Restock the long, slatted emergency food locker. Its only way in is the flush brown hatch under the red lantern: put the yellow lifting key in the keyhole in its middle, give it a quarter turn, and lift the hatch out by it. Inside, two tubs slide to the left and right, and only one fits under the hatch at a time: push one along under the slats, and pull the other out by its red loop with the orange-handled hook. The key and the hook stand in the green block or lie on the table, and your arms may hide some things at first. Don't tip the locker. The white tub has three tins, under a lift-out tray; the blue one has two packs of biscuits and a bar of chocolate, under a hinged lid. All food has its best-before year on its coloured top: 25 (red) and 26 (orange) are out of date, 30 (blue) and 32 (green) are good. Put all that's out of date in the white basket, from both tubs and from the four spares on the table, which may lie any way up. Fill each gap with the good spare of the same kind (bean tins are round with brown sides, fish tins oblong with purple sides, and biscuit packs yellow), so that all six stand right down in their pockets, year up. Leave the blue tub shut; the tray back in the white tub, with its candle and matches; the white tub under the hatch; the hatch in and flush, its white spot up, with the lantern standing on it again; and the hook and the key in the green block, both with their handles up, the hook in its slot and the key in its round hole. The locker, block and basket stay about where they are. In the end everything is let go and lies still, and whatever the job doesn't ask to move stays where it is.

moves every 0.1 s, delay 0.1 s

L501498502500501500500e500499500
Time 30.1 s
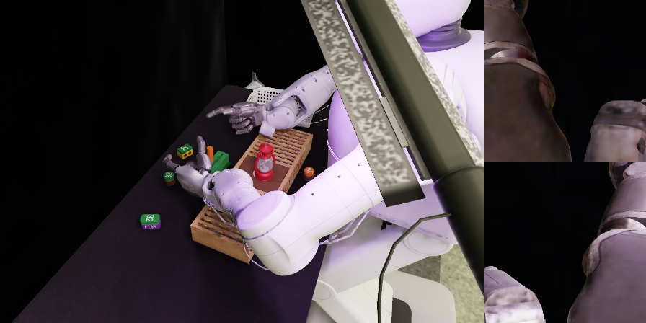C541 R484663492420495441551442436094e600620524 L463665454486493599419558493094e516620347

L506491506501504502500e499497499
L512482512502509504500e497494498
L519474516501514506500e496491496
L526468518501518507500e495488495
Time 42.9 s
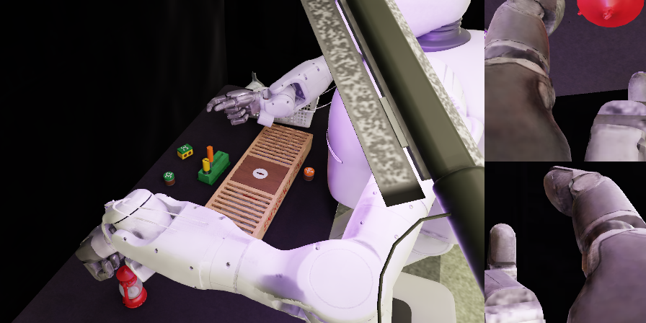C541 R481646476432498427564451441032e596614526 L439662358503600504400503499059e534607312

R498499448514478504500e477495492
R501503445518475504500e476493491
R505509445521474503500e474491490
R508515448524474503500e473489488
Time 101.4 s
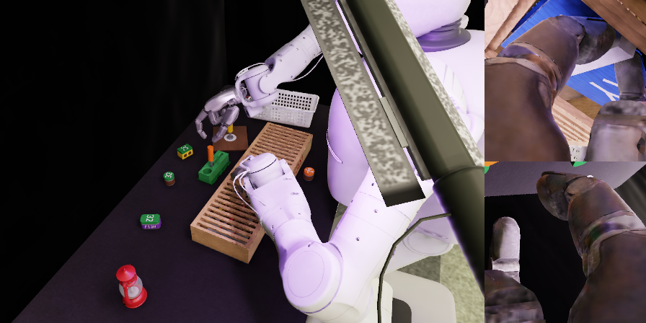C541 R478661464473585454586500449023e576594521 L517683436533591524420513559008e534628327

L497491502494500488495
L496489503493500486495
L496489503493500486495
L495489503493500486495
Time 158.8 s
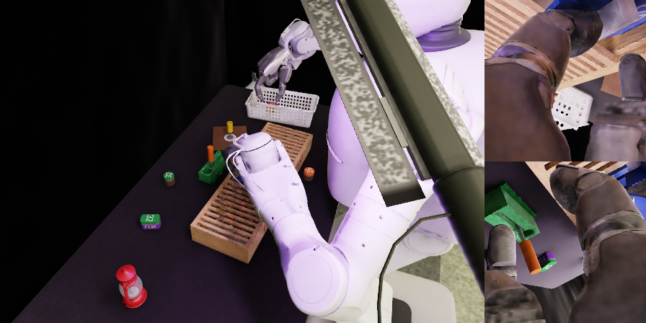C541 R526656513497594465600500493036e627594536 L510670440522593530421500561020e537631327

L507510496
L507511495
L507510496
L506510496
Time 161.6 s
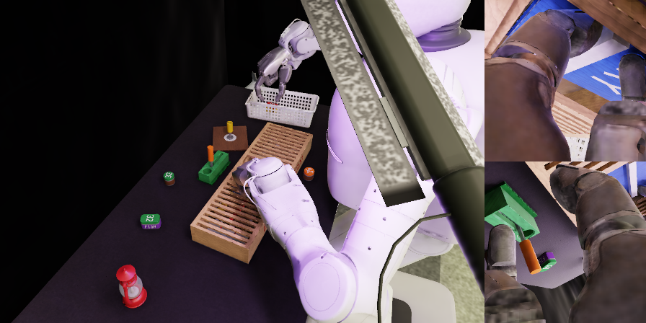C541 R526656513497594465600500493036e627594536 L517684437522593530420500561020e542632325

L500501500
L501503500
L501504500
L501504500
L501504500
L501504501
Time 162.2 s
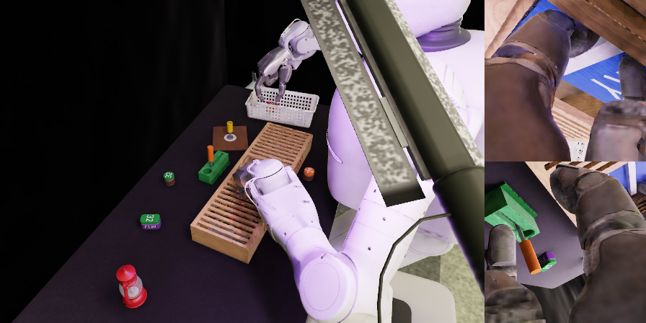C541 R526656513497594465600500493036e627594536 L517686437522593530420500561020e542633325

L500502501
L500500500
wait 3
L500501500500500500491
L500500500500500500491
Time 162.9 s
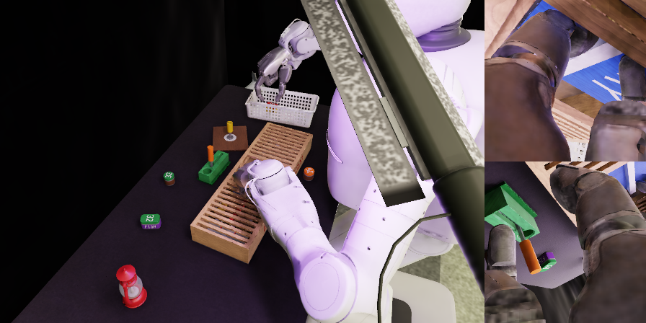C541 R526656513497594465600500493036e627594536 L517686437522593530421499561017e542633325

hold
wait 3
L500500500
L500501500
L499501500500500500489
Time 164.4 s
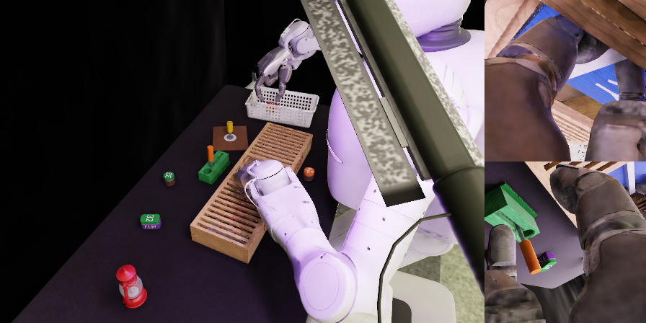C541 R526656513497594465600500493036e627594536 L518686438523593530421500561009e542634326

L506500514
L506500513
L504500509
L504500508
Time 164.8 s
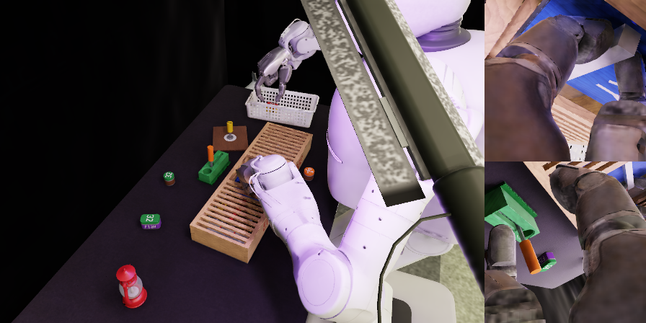C541 R526656513497594465600500493036e627594536 L520686442523593530421500561009e542636329

L505500510
L506500511
L505500509
L505500508
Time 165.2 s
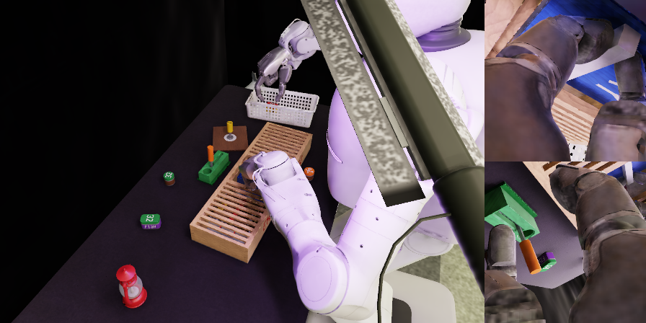C541 R526656513497594465600500493036e627594536 L522686446522593530421500561009e543638332

L505500508
L504500507
L503500506
L503500505
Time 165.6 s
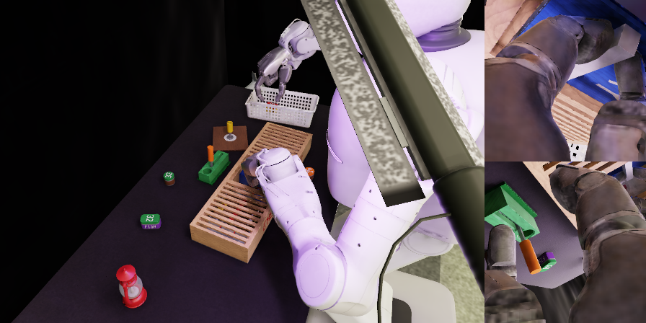C541 R526656513497594465600500493036e627594536 L523686449522593530421500561009e543640335

L503500505
L503500504
L503500504
L503500504
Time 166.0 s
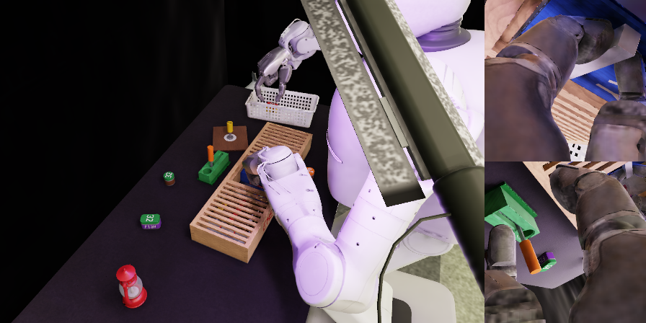C541 R526656513497594465600500493036e627594536 L524686451522593530421500561009e543640336

L503500504
L502500504
L502500504
L502500504
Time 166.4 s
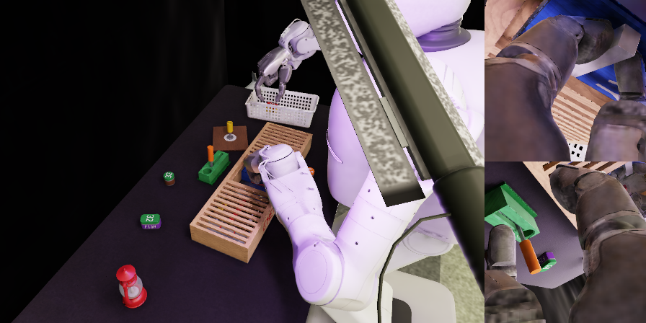C541 R526656513497594465600500493036e627594536 L525686452522593530421500561009e543641337

L503500503
L503500503
L503501504
L502501504
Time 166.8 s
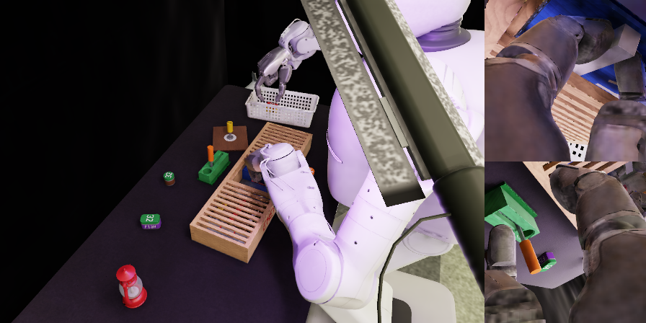C541 R526656513497594465600500493036e627594536 L525686454522593530421500561009e543642338

L502500503
L502500502
hold
hold
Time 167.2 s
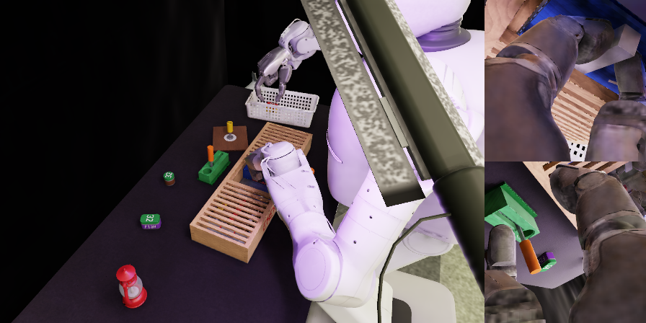C541 R526656513497594465600500493036e627594536 L526686454522593530421500561009e543642339

hold
L501500500500500500514
L501499500500500500513
L500498500500500500508
L500498500
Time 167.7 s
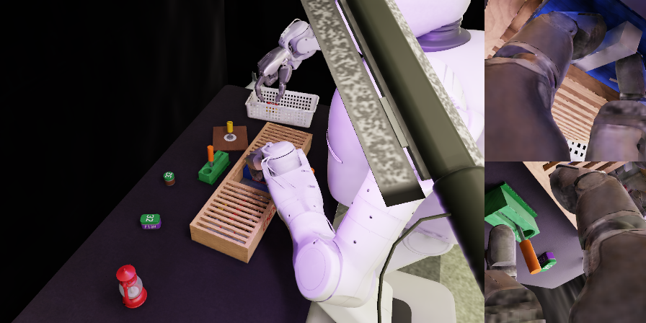C541 R526656513497594465600500493036e627594536 L526686454522593530421500561016e543642339

L500488500
L500478500
L499477500
L499480499
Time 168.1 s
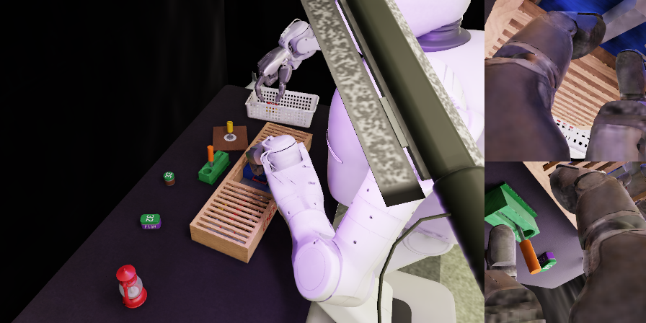C541 R526656513497594465600500493036e627594536 L526679455522593530421500561016e543642339

L500489499
L500497500e504503501
Le505503501
hold
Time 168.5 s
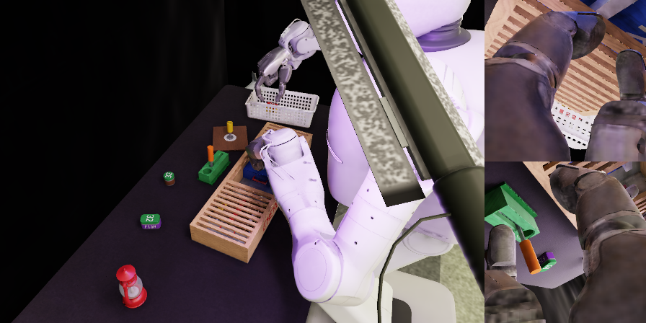C541 R526656513497594465600500493036e627594536 L526676454522593530420500561016e543642339

hold
hold
L500492500
L499484500
L498482500
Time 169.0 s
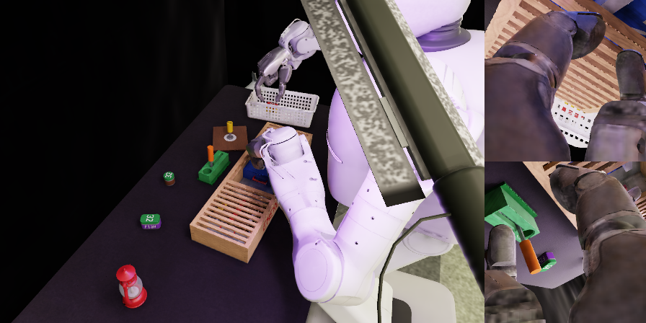C541 R526656513497594465600500493036e627594536 L526673454522593530421500561016e543643340

L499484501e507506506
L500491501e508506505
L501498501
hold
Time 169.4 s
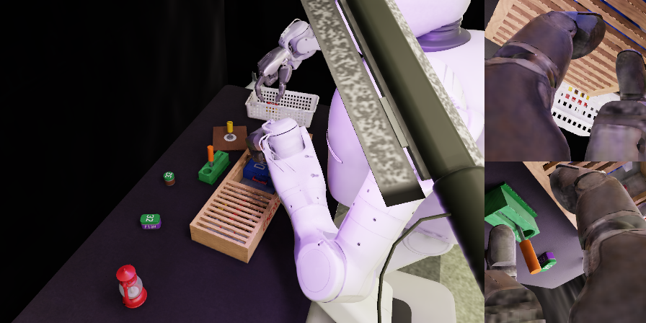C541 R526656513497594465600500493036e627594536 L526669455522593530421499561016e543643340

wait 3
L487506493498499500500e495495495
L452519472495494499500e483481482
L407522443494487498500e471464467
L373508418495480499500e469450459
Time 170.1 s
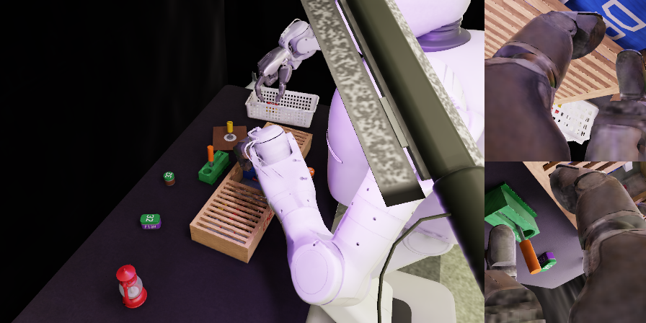C541 R526656513497594465600500493036e627594536 L506676443522594527416505553016e538635334

L363482404499476502500e475444459
L381462408503477505500e485448465
L424464436503484505500e493465478
L470483474501494502500e498486492
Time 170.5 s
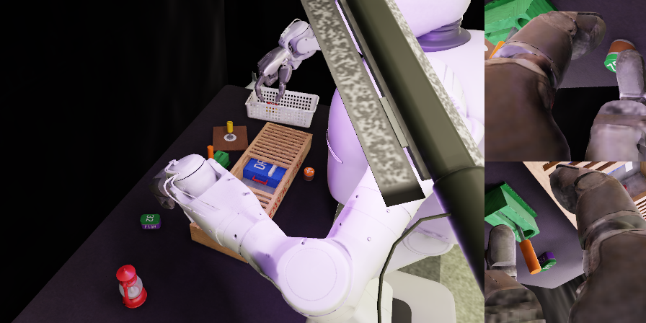C541 R526656513497594465600500493036e627594536 L458665408509594533403501525016e530618321

L495497496
hold
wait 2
R499490499
R498480499
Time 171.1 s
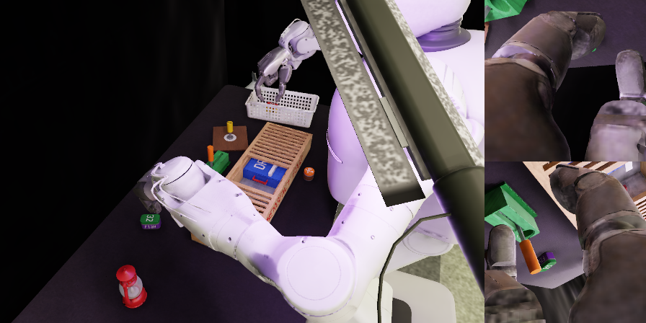C541 R526655513498594465600500493036e627593536 L457664407509594533403500525016e530615320

R496473497
R494470494
R493475493500500500506
R493481494500500500506
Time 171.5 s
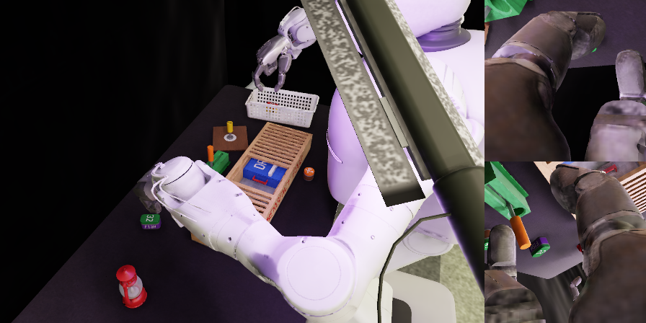C541 R524644511498594465600500493038e627592536 L457664407509594533403500525016e530615320

R495491496
R498498499
hold
hold
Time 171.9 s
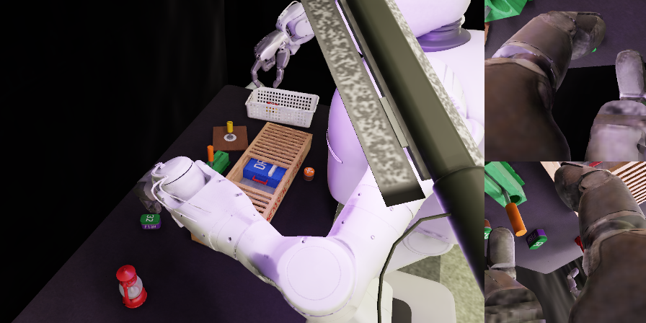C541 R523641510498594465600500493040e625591536 L457664407509594533403500525016e530615320

R497500496e497500500
R486502485498500501500e488501501
R473504470495501502500e474502501
R463507456494501502500e462501499
R458509446494502501500e452499496
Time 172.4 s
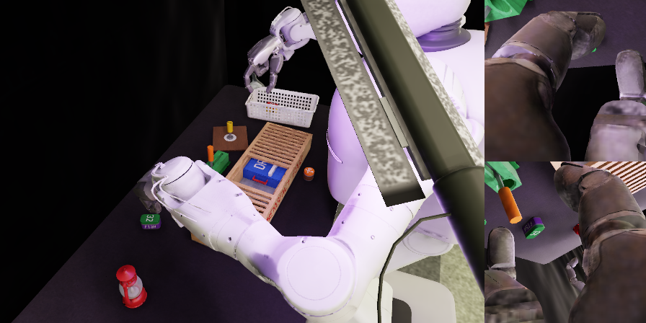C541 R513643499495591460600501491040e615591535 L457664407509594533403500525016e530615320

R457512439495503500500e445494492
R460516438497505497500e440488486
R465520443501507495500e439482480
R471524452506509494500e441477473
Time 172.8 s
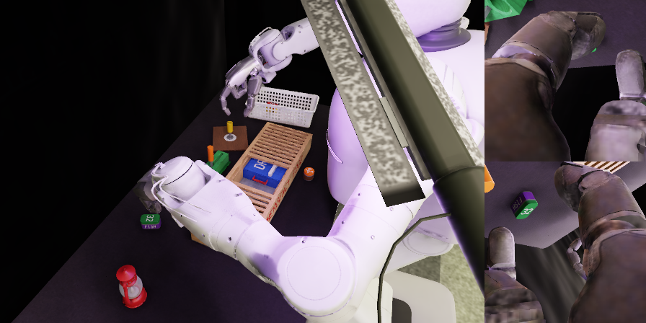C541 R495650474495590456598497483040e592587530 L457664407509594533403500525016e530615320

R477526464510511494500e445473468
R482526479513513494500e452471464
R485523494515514495500e459471462
R488517505516513498500e468473463
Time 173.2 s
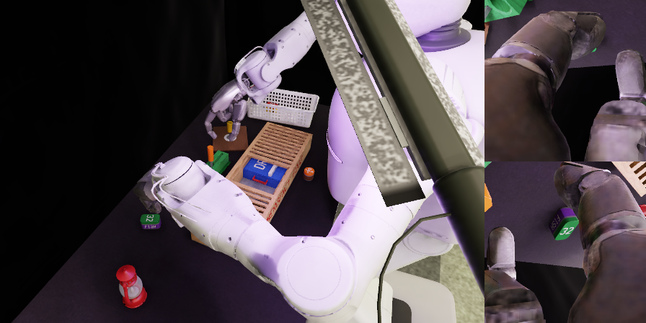C541 R487661464497596473593493463040e572576517 L457664407509594533403500525016e530615320

R490510511515512500500e476477468
R493505512512509500500e484484475
R496502508507505500500e491491485
R498500504503502500500e497496494
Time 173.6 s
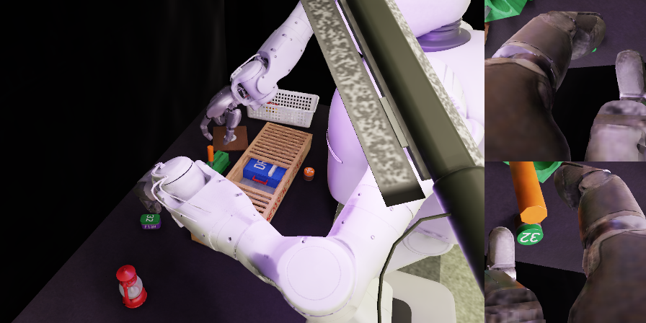C541 R484665469495599491587500450040e563569507 L457664407509594533403500525016e530615320

hold
hold
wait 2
R496507498502500499500e494505494
R488522493505500497500e483515479
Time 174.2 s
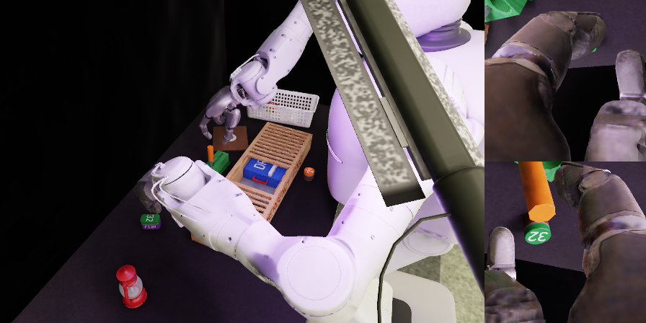C541 R483665469495600493586500450040e561570503 L457664407509594533403500525016e530615320

R484531486508500496500e476522468
R488525485506499496500e481519472
R495511491502499498500e492508487
R499502498
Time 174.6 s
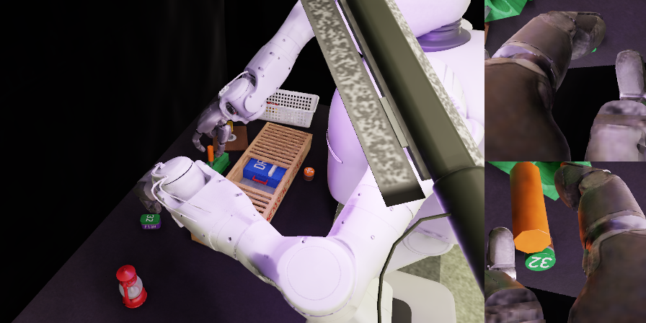C541 R478675465500600501587500450040e555575495 L457664407509594533403500525016e530615320

hold
hold
hold
R500500499500500500483
R500500499500500500483
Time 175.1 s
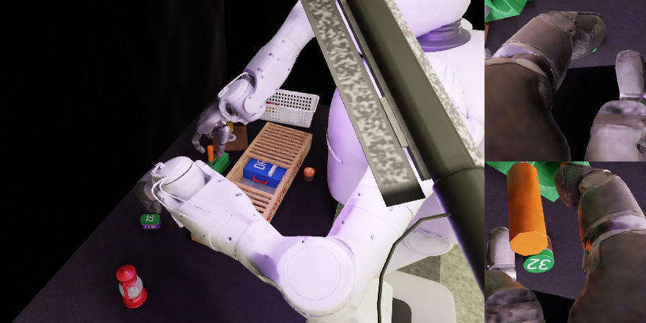C541 R478675465500600501587500450034e555576495 L457664407509594533403500525016e530615320

R500500500500500500492
hold
hold
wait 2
R500500500500500500475
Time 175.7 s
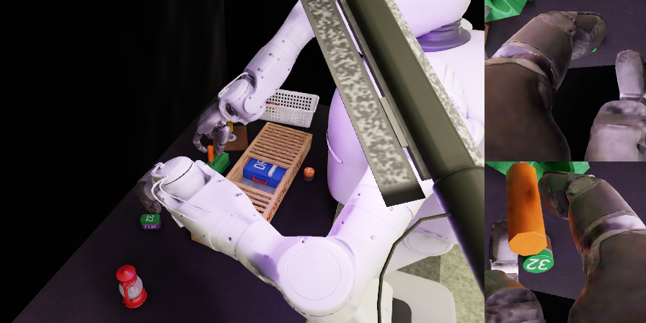C541 R478675465500600501587500450025e555576495 L457664407509594533403500525016e530615320

R500500500500500500475
R500500500500500500488
R500500500500500500488
R500500500500500500488
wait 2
R500487500
R500475500
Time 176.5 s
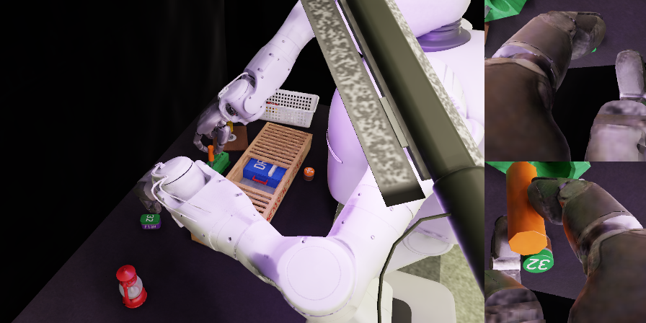C541 R479673464500600500587500450015e555574495 L457664407509594533403500525016e530615320

R499473501
R500476501e504476494
R500486500e501483493
R499496499
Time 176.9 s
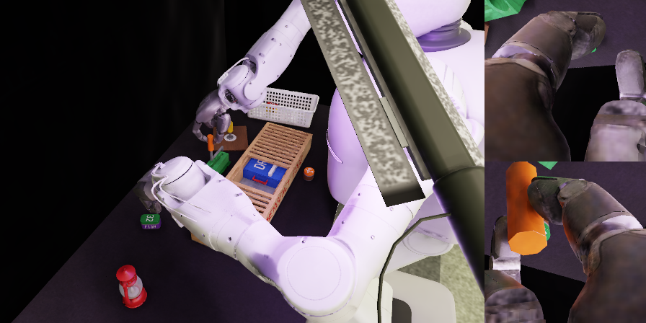C541 R478663465500600500587500450015e557567495 L457664407509594533403500525016e530615320

hold
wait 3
R500499498500498501490e500500500
R499498493499494502490e501500502
R499497486498489502490e501501503
